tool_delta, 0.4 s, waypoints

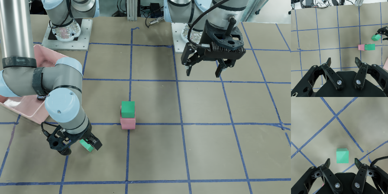R -181 729 220, 0 100 1, -79 0 61, 87. L 203 460 346, 1 98 -20, -100 1 3, 87. Camera 797, 5 87 50, 100 -6 0

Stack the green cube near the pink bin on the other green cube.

R504502536500500500501 L500500500500500500501
